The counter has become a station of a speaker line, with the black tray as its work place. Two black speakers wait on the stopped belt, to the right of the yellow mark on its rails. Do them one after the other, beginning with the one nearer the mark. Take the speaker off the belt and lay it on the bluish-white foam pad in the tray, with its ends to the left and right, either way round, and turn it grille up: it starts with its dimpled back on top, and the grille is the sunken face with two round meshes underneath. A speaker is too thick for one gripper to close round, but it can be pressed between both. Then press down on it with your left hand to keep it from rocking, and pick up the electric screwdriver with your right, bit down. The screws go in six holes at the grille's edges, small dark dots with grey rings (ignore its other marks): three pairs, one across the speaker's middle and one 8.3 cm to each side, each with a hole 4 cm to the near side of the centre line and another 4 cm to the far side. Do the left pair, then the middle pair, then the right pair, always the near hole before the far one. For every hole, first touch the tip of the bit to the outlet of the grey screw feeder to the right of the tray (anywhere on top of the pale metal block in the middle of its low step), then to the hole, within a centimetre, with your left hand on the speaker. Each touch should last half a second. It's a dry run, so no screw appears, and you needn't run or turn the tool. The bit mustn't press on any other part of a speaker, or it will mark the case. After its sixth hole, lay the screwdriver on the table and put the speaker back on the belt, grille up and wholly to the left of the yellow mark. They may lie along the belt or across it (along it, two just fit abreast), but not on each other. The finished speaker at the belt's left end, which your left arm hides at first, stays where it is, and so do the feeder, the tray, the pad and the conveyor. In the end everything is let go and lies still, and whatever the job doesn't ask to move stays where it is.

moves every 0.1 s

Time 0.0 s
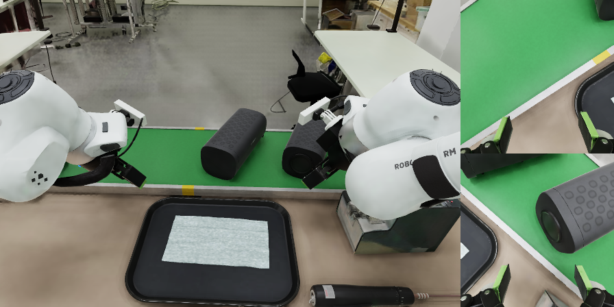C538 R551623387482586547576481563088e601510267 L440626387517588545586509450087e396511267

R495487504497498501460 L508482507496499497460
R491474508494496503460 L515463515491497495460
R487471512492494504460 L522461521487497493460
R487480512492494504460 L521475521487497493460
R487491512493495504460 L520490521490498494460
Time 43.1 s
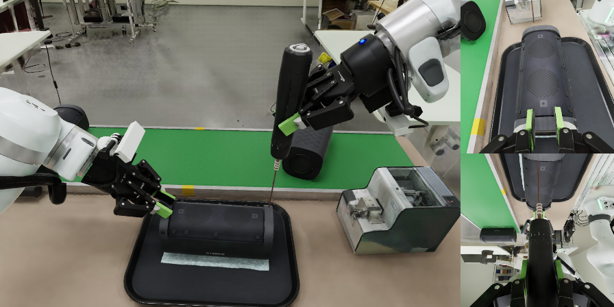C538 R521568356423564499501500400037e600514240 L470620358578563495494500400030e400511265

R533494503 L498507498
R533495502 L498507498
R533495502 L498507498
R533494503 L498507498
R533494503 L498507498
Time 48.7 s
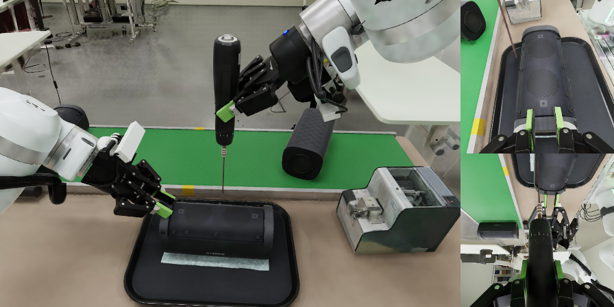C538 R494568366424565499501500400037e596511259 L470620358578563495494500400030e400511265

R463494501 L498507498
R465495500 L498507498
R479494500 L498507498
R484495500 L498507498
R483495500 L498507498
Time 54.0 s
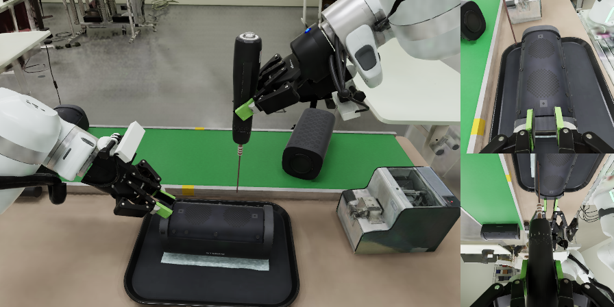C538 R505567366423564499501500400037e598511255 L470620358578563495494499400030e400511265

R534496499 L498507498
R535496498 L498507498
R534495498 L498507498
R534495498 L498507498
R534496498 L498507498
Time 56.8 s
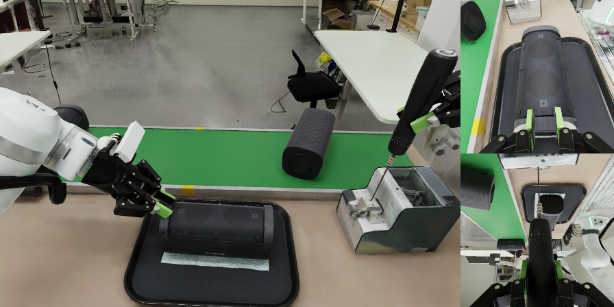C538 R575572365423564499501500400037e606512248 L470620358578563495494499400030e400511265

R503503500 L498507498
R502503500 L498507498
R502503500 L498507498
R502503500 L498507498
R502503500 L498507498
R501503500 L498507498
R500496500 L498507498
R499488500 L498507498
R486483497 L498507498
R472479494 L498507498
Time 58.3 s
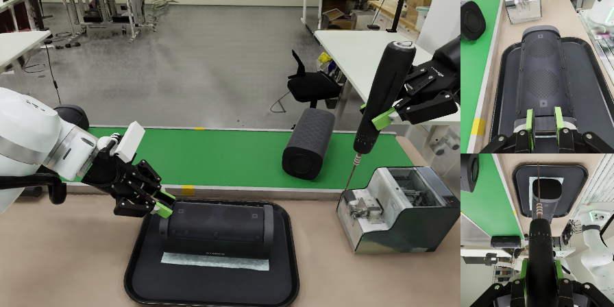C538 R557568361424565498502499400037e604514242 L470620358578563495494499400030e400511265

R464493492 L498507498
R465494492 L498507498
R464493492 L498507498
R464493491 L498507498
R464493492 L498507498
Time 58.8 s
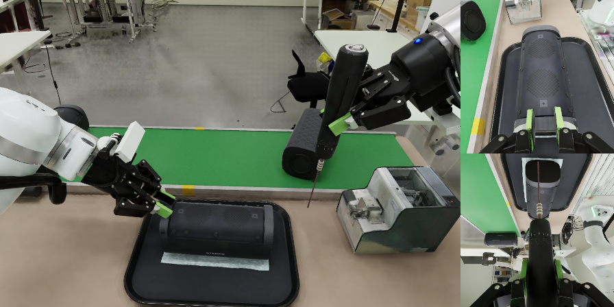C538 R539568357424565498502499400037e604515238 L470620358578563495494499400030e400511265

R464493492 L498507498
R464493492 L498507498
R464493491 L498507498
R464493491 L498507498
R464492491 L498507498
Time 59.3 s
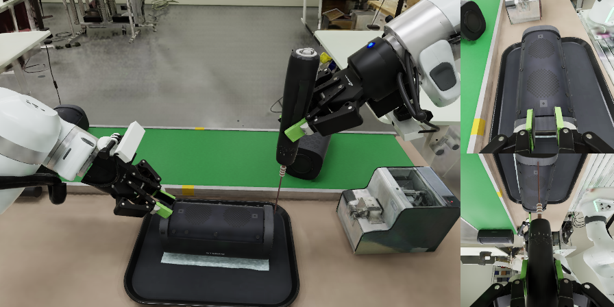C538 R521568352424565499501499400037e603515237 L470620358578563495494499400030e400511265

R464492492 L498507498
R464492493 L498507498
R463494493 L498507498
R465494493e502497508 L498507498
R477493496e503498506 L498507498
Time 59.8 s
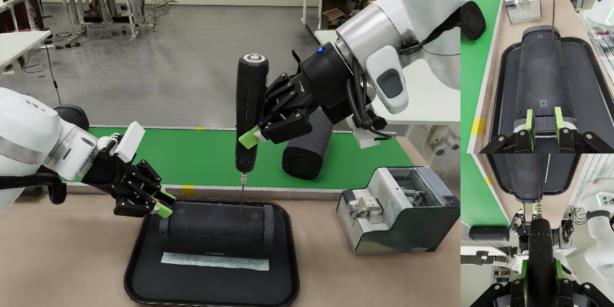C538 R504568348424565499501500400037e601515239 L470620358578563495494499400030e400511265

R481493497 L498507498
R483495497 L498507498
R479495495 L498507498
R482494496 L498507498
R488493498 L498507498
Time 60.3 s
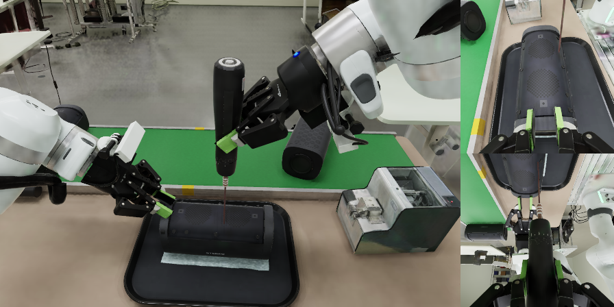C538 R496569347424565499501500400037e601514241 L470620358578563495494499400030e400511265

R491495499 L498507498
R492498498 L498507498
R493499498 L498507498
R493499498 L498507498
R493499499 L498507498
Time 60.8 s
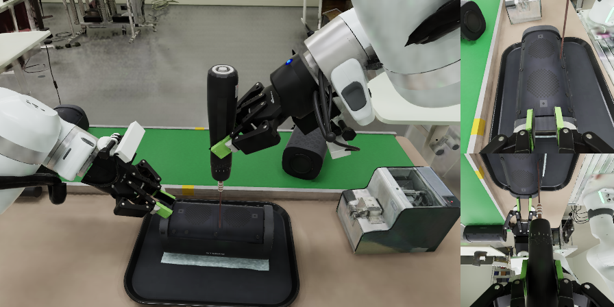C538 R494572346424565499501500400037e600514242 L470620358578563495494499400030e400511265

R493497498 L498507498
R495495499 L498507498
R496493499 L498507498
R496492499 L498507498
R496492499 L498507498
R496492499 L498507498
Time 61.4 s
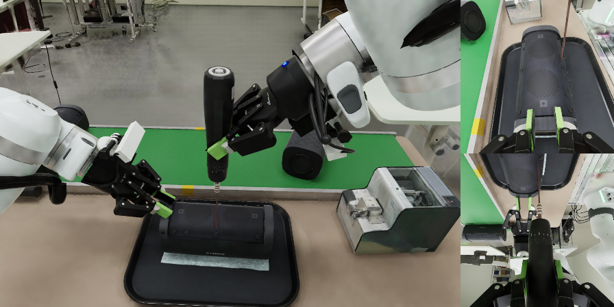C538 R493572346424565499501500400037e600513243 L470620358578563495494499400030e400511265

R498495499 L498507498
R500498499 L498507498
L498507498
L498507498
L498507498
L498507498
L498507498
L498507498
L498507498
R500503500 L498507498
R501506500 L498507498
R501508500 L498507498
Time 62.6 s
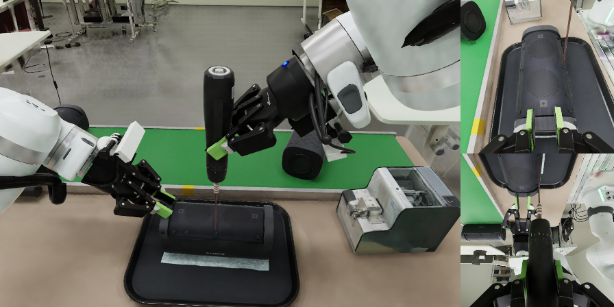C538 R493572346423564499501499400037e600513243 L470620358578563495494499400030e400511265

R500507501 L498507498
R499505501 L498507498
R500504501 L498507498
R500503501 L498507498
R501503501 L498507498
R501503501 L498507498
R501503501 L498507498
R501503501 L498507498
R501503501 L498507498
R501503501 L498507498
R501503501 L498507498
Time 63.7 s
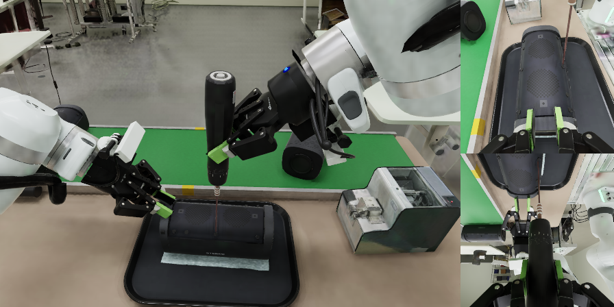C538 R493573346423564499501499400037e601514242 L470620358578563495494499400030e400511265

R500495501 L498507498
R500487501 L498507498
R511480504 L498507498
R522475505 L498507498
R533484506 L498507498
R534492506 L498507498
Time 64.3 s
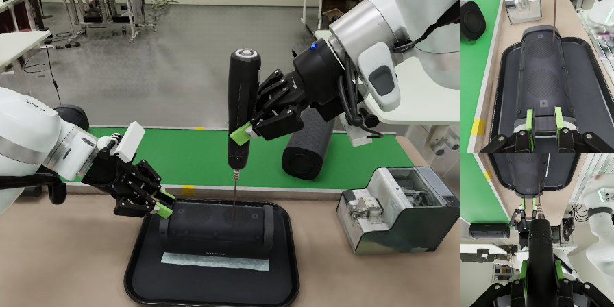C538 R503567349423564499501500400037e602514240 L470620358578563495494499400030e400511265

R533497506 L498507498
R533495505 L498507498
R533494505 L498507498
R533496505 L498507498
R534496506 L498507498
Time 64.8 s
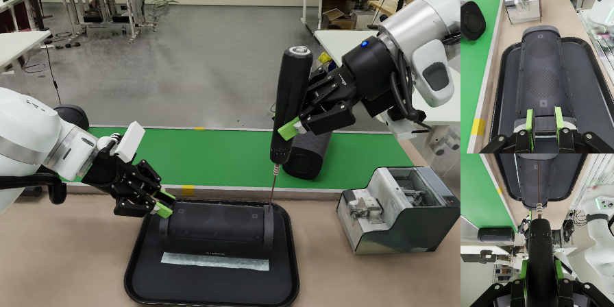C538 R521567353423564499501500400037e604515238 L470620358578563495494499400030e400511265

R534496506 L498507498
R534495505 L498507498
R533496505 L498507498
R534495505 L498507498
R533495506 L498507498
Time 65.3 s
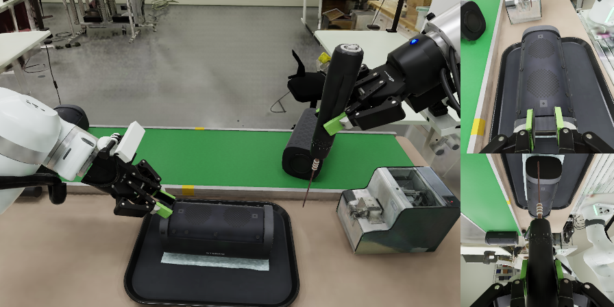C538 R539568357423564500501500400037e605515238 L470620358578563495494499400030e400511265

R533495506 L498507498
R533496507 L498507498
R534496507 L498507498
R534495507 L498507498
R533495507 L498507498
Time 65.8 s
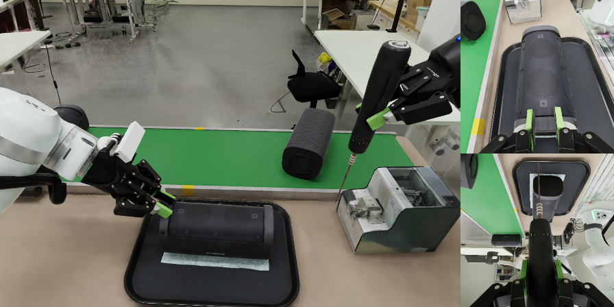C538 R556568361423564500501500400037e606514241 L470620358578563495494499400030e400511265

R533496507 L498507498
R533497507e507497510 L498507498
R534498507e507497510 L498507498
R534499507 L498507498
R523502504 L498507498
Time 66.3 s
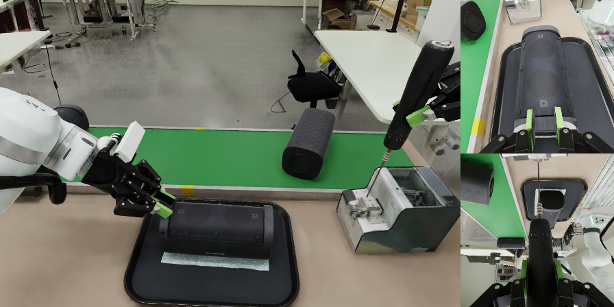C538 R574569365423564500501500400037e608513246 L470620358578563495494499400030e400511265

R514505502 L498507498
R504505500 L498507498
R502503500 L498507498
R500502499 L498507498
R499502499 L498507498
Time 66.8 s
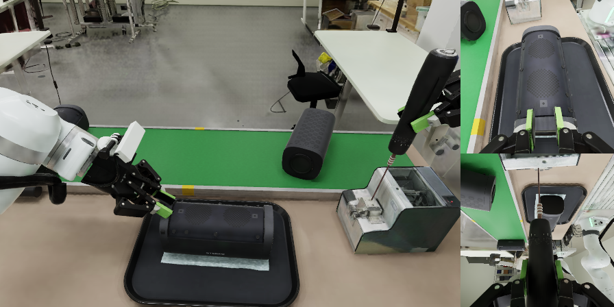C538 R576572365423564499501500400037e608512248 L470620358578563495494499400030e400511265

R500503499 L498507498
R501504499 L498507498
R502504499 L498507498
R502504499 L498507498
R502504499 L498507498
R502504499 L498507498
R502504499 L498507498
R501504499 L498507498
R501504499 L498507498
R501504499 L498507498
R501496499 L498507498
R500489499 L498507498
R486484499 L498507498
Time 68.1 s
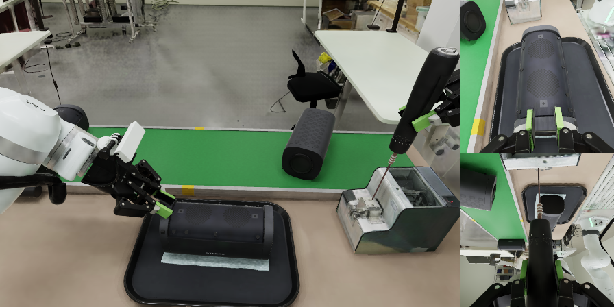C538 R576571365423564499501500400037e608512248 L470620358578563495494499400030e400511265

R471480498 L498507498
R461487498 L498507498
R463494499 L498507498
R466497499 L498507498
R465495499 L498507498
